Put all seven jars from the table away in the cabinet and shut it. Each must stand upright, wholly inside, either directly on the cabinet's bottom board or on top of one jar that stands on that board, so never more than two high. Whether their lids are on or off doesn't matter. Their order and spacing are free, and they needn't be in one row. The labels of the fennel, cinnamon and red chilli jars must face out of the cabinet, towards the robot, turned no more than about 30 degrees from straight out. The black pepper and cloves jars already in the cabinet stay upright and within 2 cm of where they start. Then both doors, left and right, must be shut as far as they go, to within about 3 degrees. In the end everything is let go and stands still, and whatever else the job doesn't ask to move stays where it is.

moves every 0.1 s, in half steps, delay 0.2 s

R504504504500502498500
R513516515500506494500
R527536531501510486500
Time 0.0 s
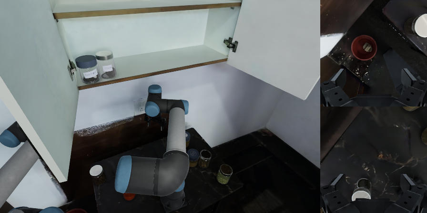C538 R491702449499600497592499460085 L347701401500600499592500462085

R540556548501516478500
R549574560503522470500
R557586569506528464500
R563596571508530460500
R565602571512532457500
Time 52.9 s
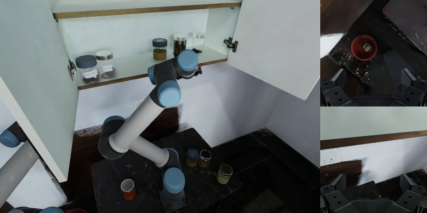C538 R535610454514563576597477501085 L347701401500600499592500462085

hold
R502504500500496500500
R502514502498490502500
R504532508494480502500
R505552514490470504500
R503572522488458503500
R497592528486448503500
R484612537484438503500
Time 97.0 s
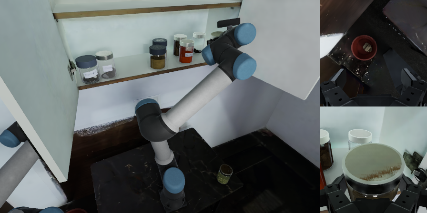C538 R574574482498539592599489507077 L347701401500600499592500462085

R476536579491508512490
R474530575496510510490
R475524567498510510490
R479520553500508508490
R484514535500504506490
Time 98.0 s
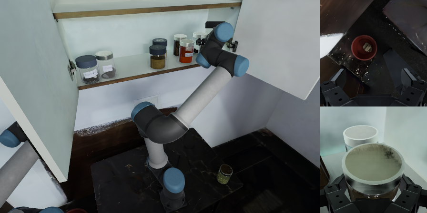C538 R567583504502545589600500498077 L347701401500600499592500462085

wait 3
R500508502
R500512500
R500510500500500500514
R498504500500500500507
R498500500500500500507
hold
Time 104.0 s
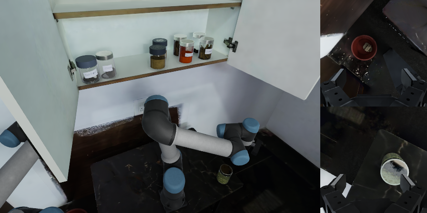C538 R617725405508599507435510425084 L347701401500600499592500462085

R485534477496514506500
R496510494
hold
hold
hold
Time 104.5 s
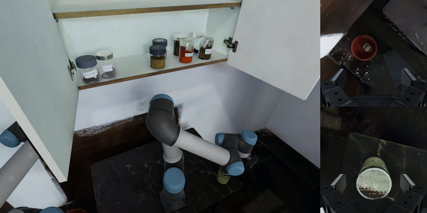C538 R611738396500600500422500437084 L347701401500600499592500462085

R494508506
R489516512
R483522517
R485524519
R487520517
R487518517
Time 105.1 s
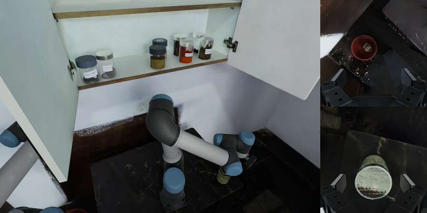C538 R609741398500600500422500437084 L347701401500600499592500462085

R485520517
R483524521
R485524521
R487518517
R492522510
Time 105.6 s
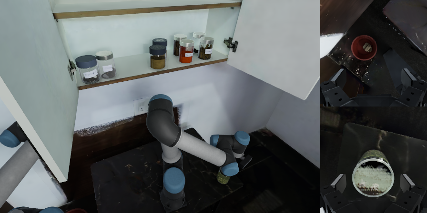C538 R606745402500600500422501437084 L347701401500600499592500462085

R496528504
R498536502
R500536502
R500534502
R498534502
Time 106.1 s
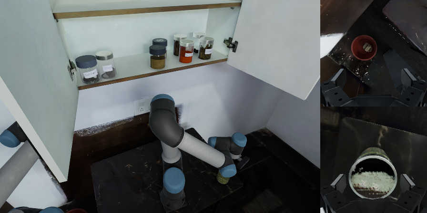C538 R605751403500600500422501437084 L347701401500600499592500462085

R498534502
R498534502
R500524502
R498518502
R498514502
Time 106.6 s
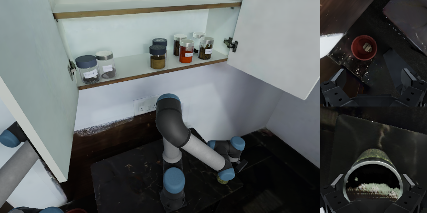C538 R605758403500600500422501437084 L347701401500600499592500462085

R498510502
R500504502
R500496502500500502470
R500492502500500500470
R500492502500500500471
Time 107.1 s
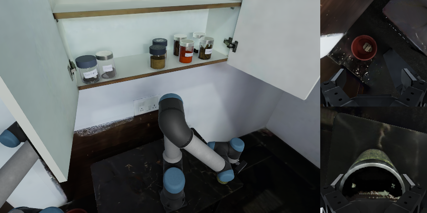C538 R605760403500600500422500437084 L347701401500600499592500462085

R500496502500498500477
R500494502500498500477
R502490502500498500477
R502490502500454500490
R502494502500410500490
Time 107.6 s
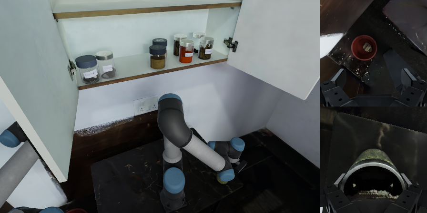C538 R605759403500600500422500437078 L347701401500600499592500462085

R502496502500376498490
R502496502500376498490
R500502502500420498490
R500508502500464500490
R500508502500500500514
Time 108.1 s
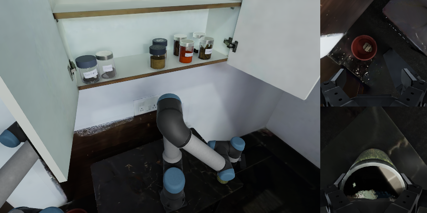C538 R605759403500600500481500402078 L347701401500600499592500462085

R502504502500500500507
R502498502500500500507
hold
hold
hold
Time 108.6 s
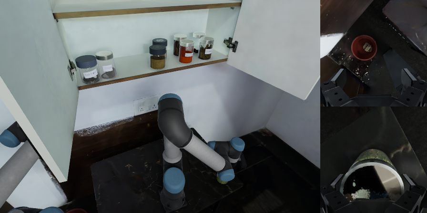C538 R605760403499600500489500401085 L347701401500600499592500462085

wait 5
R500488500
R500476500
R500466500
R500466500
R500466500
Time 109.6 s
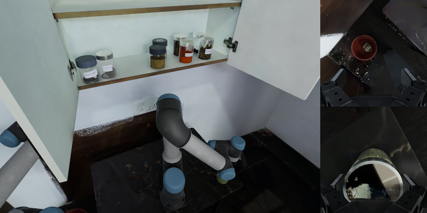C538 R605757403499600500489500401085 L347701401500600499592500462085

R500466500
R500464500
R500464500
R502474500
R502488500
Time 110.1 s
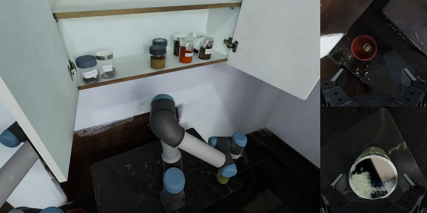C538 R605749403499600500489500401085 L347701401500600499592500462085

hold
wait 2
R498498500496500498500
R496498504488506491500
R492494510479512483500
R489490518473518475500
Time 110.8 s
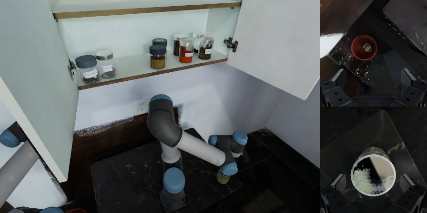C538 R605747403500600499489499401085 L347701401500600499592500462085

R487482519474520467500
R487476521476522461500
R487472521482522459500
R489472520488520465500
R491480512493514476500
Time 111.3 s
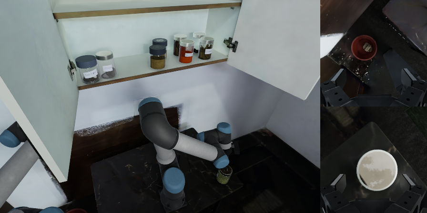C538 R603744407522595479473485405085 L347701401500600499592500462085

R496492504496506490500
hold
hold
hold
hold
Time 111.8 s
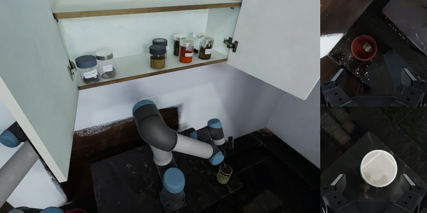C538 R602740409532591473464485408085 L347701401500600499592500462085

R498504500498502498500
R496510502494506494500
R492518502491514488500
R488526503485520481500
R484528505483522473500
R482526509482522465500
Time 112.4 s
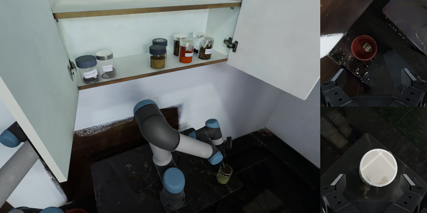C538 R601742410535588467458484411085 L347701401500600499592500462085

R478520509484522459500
R475514511486520455500
R475508513490516455500
R477502513494512458500
R479498511498508466500
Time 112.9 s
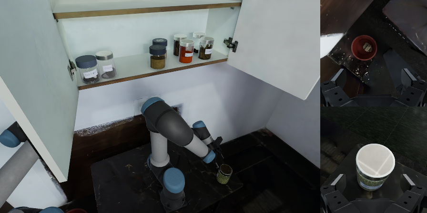C538 R597747412552570450439489421085 L347701401500600499592500462085

R486498505499504478500
R492500502498502492500
hold
hold
hold
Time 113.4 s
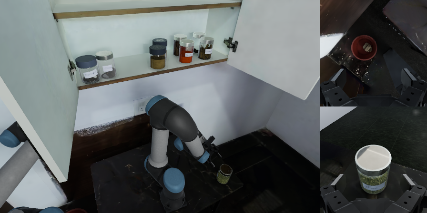C538 R593746413561558446434500425085 L347701401500600499592500462085

hold
R506508496
R512518491
R517526487
R517528485
R517528485
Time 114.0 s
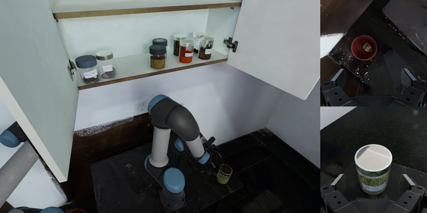C538 R595748412561557446434500425085 L347701401500600499592500462085

R515526485
R515524485
R515524483
R517524483
R517526483
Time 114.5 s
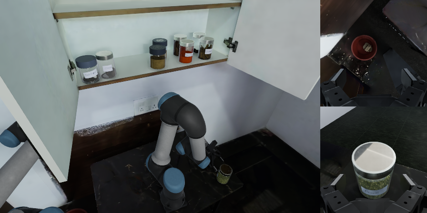C538 R599754409562557446434500425085 L347701401500600499592500462085

R519526483
R519526481
R519526481
R511518486
R511510488
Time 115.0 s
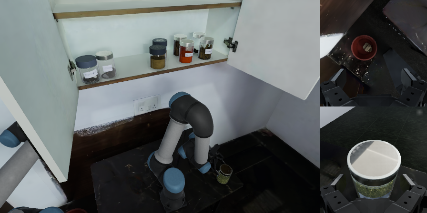C538 R602759406562557446434500425085 L347701401500600499592500462085

R513502487
R515502487
R511502488
R504498494500500500470
R504496496500500500470
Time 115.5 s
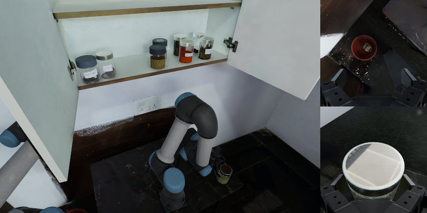C538 R605760403561557446434499425085 L347701401500600499592500462085

R502496498500500500470
R502498498502500500478
R500488498502500500478
R500476500500500500478
R500466500
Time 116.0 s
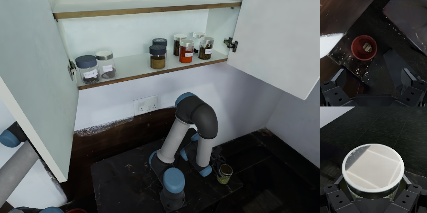C538 R606760403562557446434500425077 L347701401500600499592500462085

R502464500
R502464498
R502464500
R502466500
R502478500
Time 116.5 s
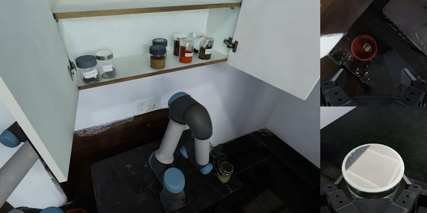C538 R605753403562557446434499424077 L347701401500600499592500462085

R502488498
hold
hold
hold
hold
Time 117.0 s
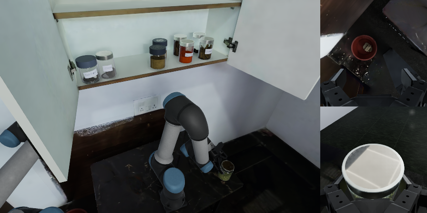C538 R606749403562557446434499424077 L347701401500600499592500462085

R504492508502498500490
R515466529502492498490
R525428557500482498490
R532382586500470496490
R523336607498462494490
R506292616500454492490
R479252615498450490490
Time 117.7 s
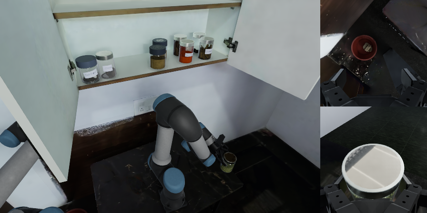C538 R610735413569557454444500417077 L347701401500600499592500462085

R443222597499446488490
R407208570497446486490
R428310535498466490490
R410316508496466490490
R387308483497464488490
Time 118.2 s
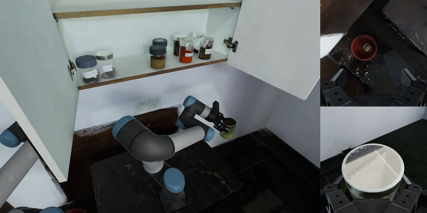C538 R600679434585550483480502402077 L347701401500600499592500462085

R399326481499468488490
R398350463498472490490
R392364445498472490490
R362336419497466486490
R391384425499474488490
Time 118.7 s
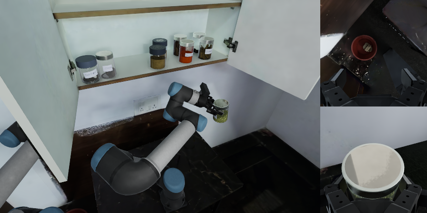C538 R579643430590543503503500400077 L347701401500600499592500462085

R430428449498484492490
R469468475500492496490
R492492494
hold
hold
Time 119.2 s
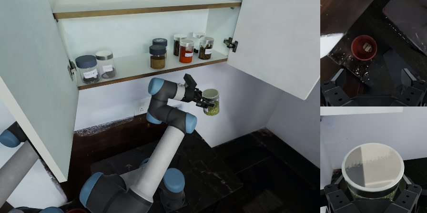C538 R561623418592537516518498402077 L347701401500600499592500462085

hold
R494492510500494502490
R472468537498478504490
R439436571496454506490
R399404599494432508490
R361382606492414508490
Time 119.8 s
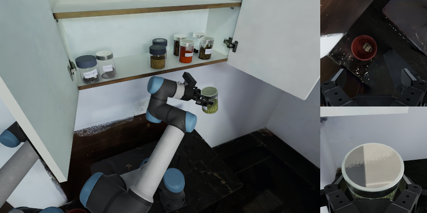C538 R558619421589538523526498403077 L347701401500600499592500462085

R325368598492402506490
R298364574492396504490
R286368546494398504490
R291380512494404502490
R316398487496416500490
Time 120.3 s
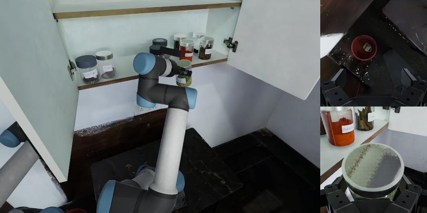C538 R517589442546545577587496450077 L347701401500600499592500462085

R355420473498432500490
R407450478500458500490
R459478488500480500490
R488496499
hold
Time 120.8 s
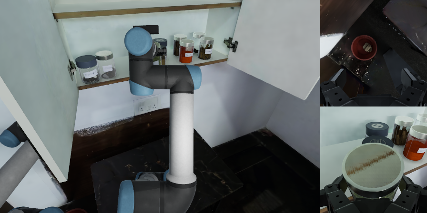C538 R489573438508546589600496494077 L347701401500600499592500462085

hold
hold
hold
R489506512498494500490
R460518538492480500490
R423532568484460499490
